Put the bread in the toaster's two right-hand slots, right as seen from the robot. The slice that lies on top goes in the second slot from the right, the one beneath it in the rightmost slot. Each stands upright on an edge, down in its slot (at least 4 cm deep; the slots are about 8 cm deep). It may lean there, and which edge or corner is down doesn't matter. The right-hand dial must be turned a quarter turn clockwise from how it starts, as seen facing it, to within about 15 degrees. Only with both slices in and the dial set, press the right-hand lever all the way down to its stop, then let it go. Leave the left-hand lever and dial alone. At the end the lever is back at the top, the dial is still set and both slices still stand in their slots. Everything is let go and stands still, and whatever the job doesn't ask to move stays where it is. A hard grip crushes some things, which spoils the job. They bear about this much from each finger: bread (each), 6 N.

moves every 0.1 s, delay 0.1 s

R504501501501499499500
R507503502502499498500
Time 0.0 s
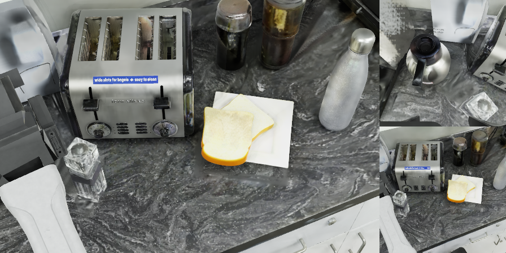C552 R430673366464568564587499550074

R517507504506497494495
R526512506508495491495
R537521509510494486494
R541525511512492483500
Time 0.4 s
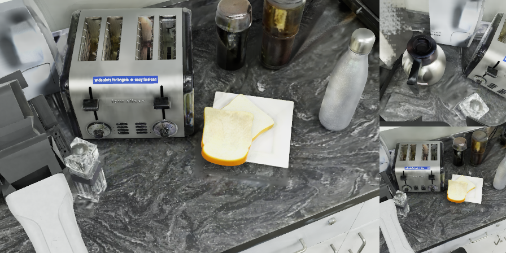C552 R435673367465565568585492551067

R529521509509492486500
R528520510510490486496
R530518512512489486494
R526519509510491488500
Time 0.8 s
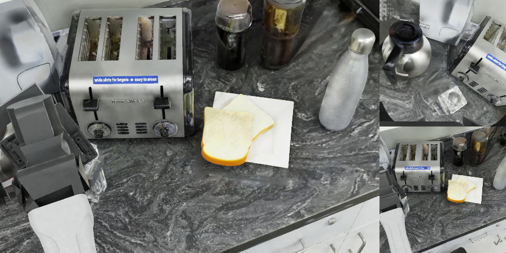C552 R446677369470562573580475554057

R528519509510490487496
R528518512512489486494
R525518510509491488500
R527520510510490486496
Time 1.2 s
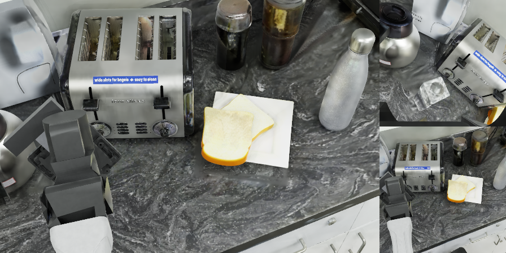C552 R457681371474557578573459554053

R528519511512488485495
R524518509510490488500
R526519509510489487500
R526517511512488486495
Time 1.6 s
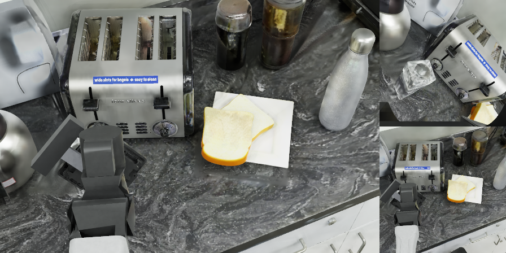C552 R467686374476552582564445554050

R523517509509489488500
R525519509510489487500
R525518511512487486500
R521519508510489488500
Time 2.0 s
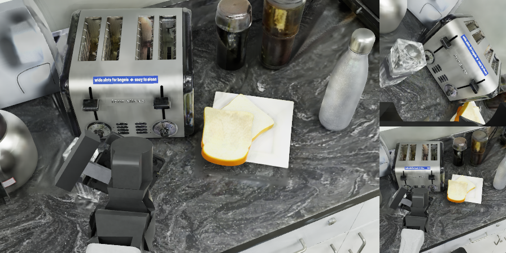C552 R477689376476546586553432551045

R523520508510489487500
R524518511512487486500
R520518510510489488500
R524524510509489487500
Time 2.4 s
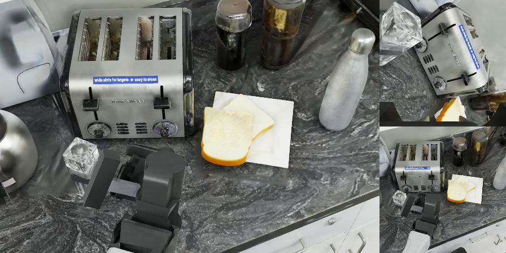C552 R488692378477539589540420545045

R524524510510487486500
R519522508509488489500
R523524508509489488500
R523522509512487486500
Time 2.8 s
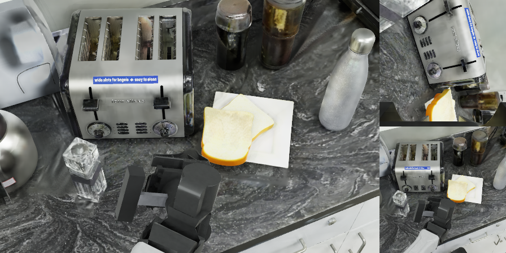C552 R498696381476534591527412540045

R519520508510489489500
R522522505510490488500
R518518506511489488500
R519518506511489488500
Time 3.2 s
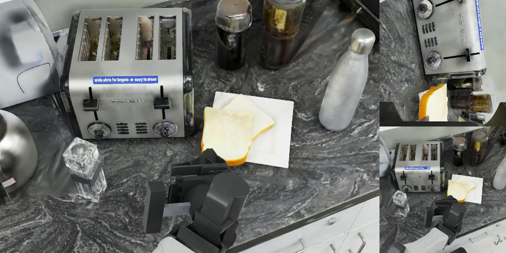C552 R507700384472528592513406533045

R512517502507492492500
R507512501506492493500
R506508502506492493500
R509512502505494495500
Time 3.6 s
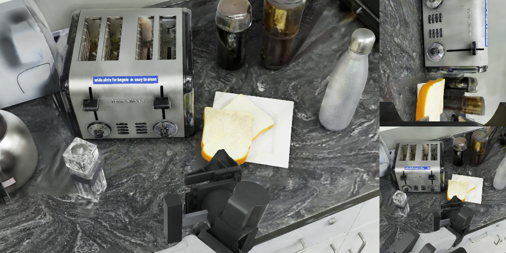C552 R513703385469524592502403526045

R510512502504495496500
R508508503505495496500
R508505503505496496500
R508506503504496496500
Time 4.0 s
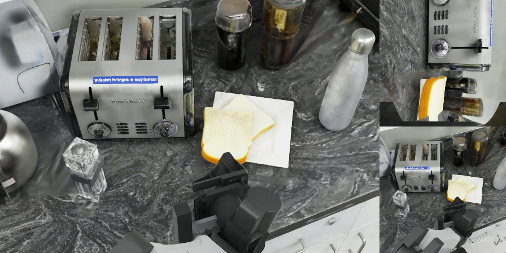C552 R516705385467522592497402522045

R509507502503497497500
R508507502503497497500
R505508501502498499500
R502508500
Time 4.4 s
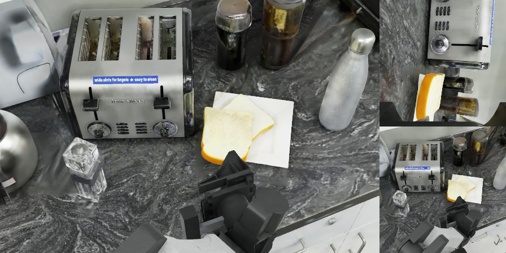C552 R518705386466519592493402518045

R501507499
R501508499
R501509499
R501509499
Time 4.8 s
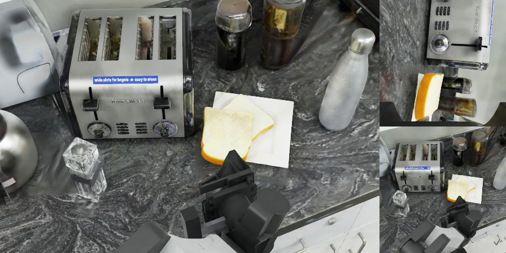C552 R518705386465518592492402517045

R500506499
R500503499
hold
hold
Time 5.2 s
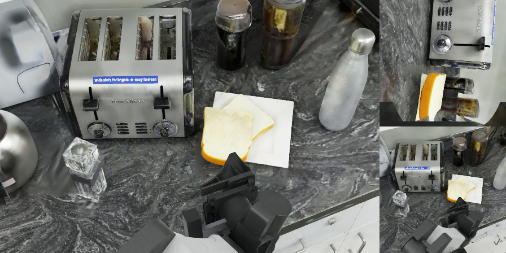C552 R519707386464519592493402517045

R500506501
R500511503
R500521506
R499527508
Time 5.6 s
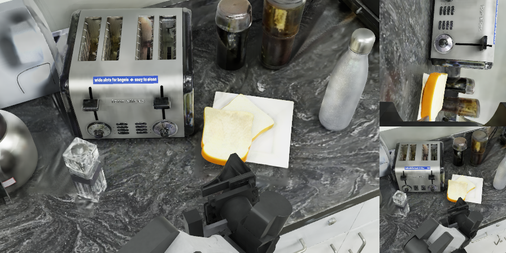C552 R519709387464519592493402517045

R496525512
R494519513
R491509516
R492503517
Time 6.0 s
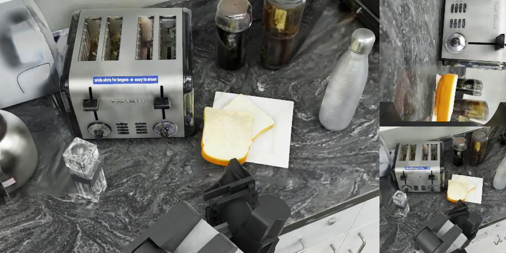C552 R519717390463519591493402517045

R495501516
R499500512499503501500
R501500511499503501500
R501499511499504501500
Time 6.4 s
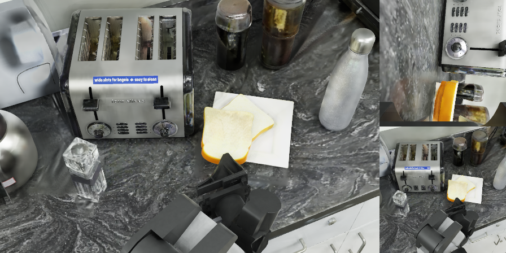C552 R516717393461518591492402516045

R499500513498503501500
R497501513498503501500
R498501514498503501500
R499503510498504501500
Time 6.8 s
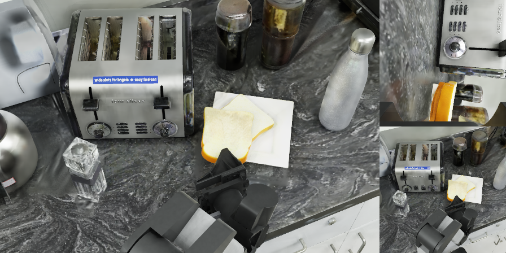C552 R515716396462518591492402516045

R501503508498503501500
R502502505498503501500
R502501505498503501500
R502502504498503501500
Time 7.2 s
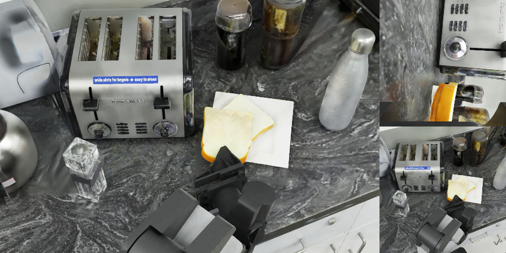C552 R515717397462518591492402516045

R502502504498503501500
R501502503498503502500
R500502502
hold
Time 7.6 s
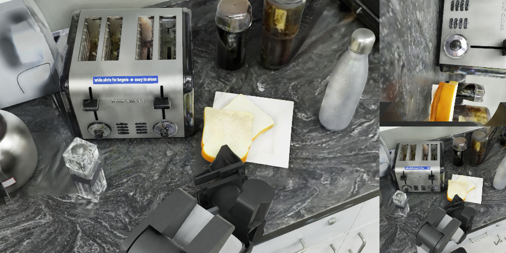C552 R515717398464519591493402517045

hold
hold
hold
hold
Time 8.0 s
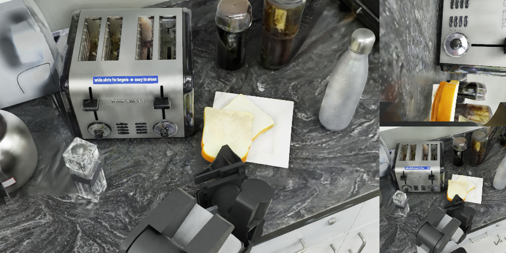C552 R516717398465519592494402518045

R498498500502499500486
R497496501503499501486
R497495501504499501486
R497495500505499501494
R497497499504499501484
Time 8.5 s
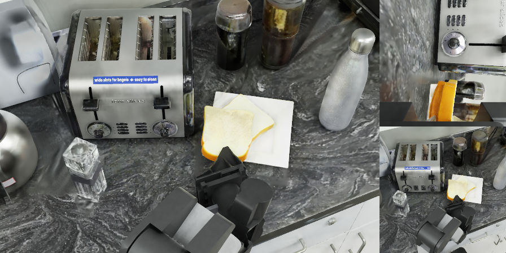C552 R516716399465517592494401516021

R497499498502499501494
R496500497
R496504496
R496505496
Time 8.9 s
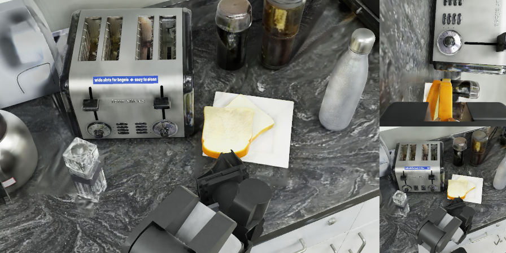C552 R516714399465514593494401513009

R496505496
R496501496
R497498496
R498488495
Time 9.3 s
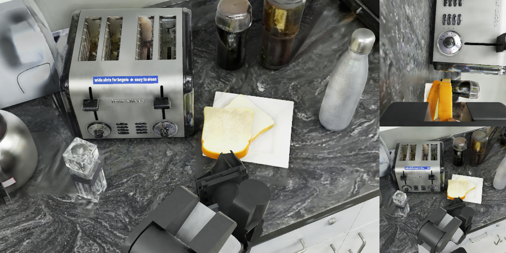C552 R516715399465514593494401512009

R498478494
R499467492
R499459491
R500468494
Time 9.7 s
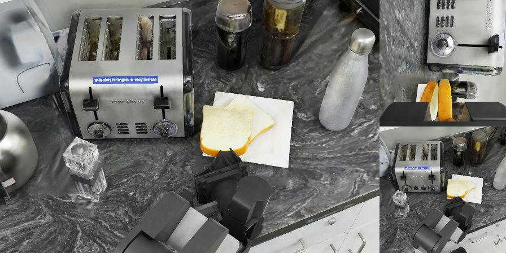C552 R515711398465514593495401513009

R502480496
R504489499
R505490499
R505487500
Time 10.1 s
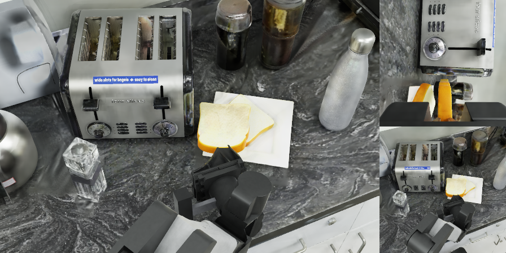C552 R514706397464515592496401515009

R505486500502499498500
R504485501503499498500
R503486501503499497500
R500491500503499498500
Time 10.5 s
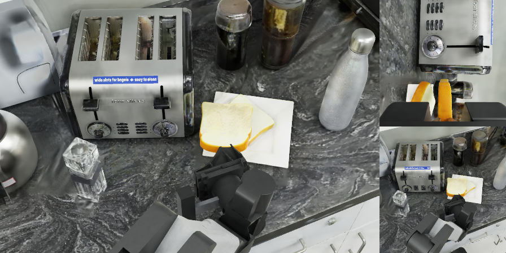C552 R515705397463515592497401515009

R500496500
hold
hold
hold
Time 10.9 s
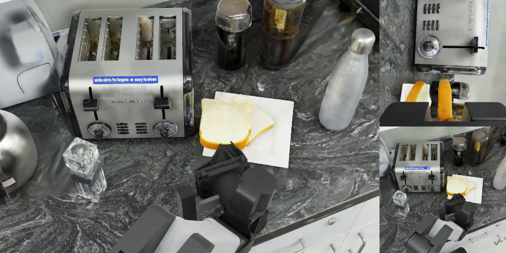C552 R515703397463514592496401514009

R500496500500501501500
R499491499500501504500
R498478498499502510500
R497467497498503517500
R496459496496504523500
R495457497495504527500
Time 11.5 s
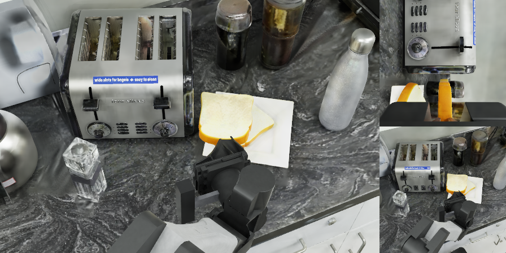C552 R515696396463510592503401512009

R493461497493504529500
R491467498491504531500
R490473498490505533500
R489475499490505533500
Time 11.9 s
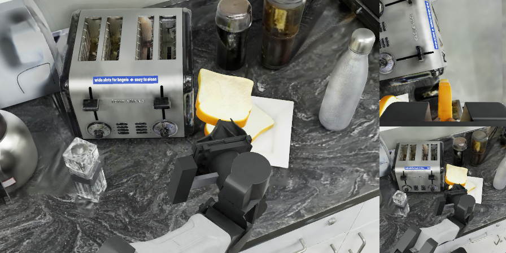C552 R513681394464503593521403511009

R486476501490505533500
R486476502491506533500
R485476502491506533500
R484478502491507533500
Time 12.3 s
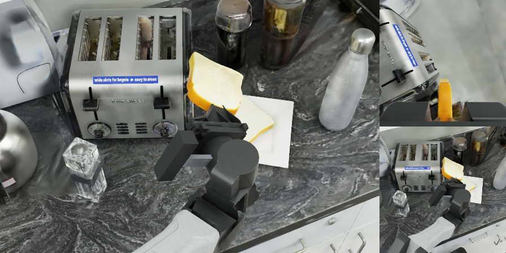C552 R508669394466497594549414514009

R483479502491507533500
R482480503491507533500
R480483503491507533500
R480485504491508533500
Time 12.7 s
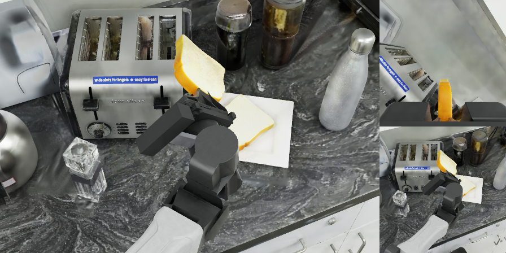C552 R501660394470492595570430516009

R478487504491508533500
R478488504491508533500
R477489504491509532500
R476490504492509532500
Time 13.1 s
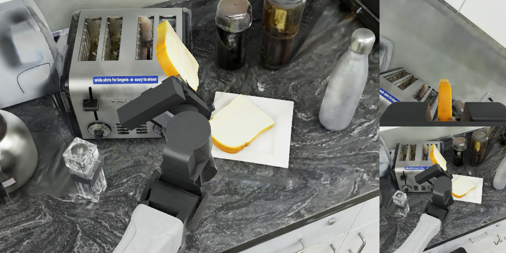C552 R492653395475488596586452516009

R477493505492509530500
R481496505492509528500
R486499505493509524500
R494501503494508518500
